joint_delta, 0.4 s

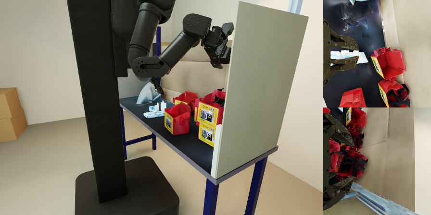R joints 18 -9 -26 -154 16 71 58, 381 -319 385, 78 25 -57, 31 -95 0, 95. L joints 40 12 3 -146 21 72 8, 236 212 158, 47 -10 -88, -11 -99 5, 20. Camera -312 -961 489, 40 86 -32, 91 -42 0

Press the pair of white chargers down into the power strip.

L447492505528564570542480
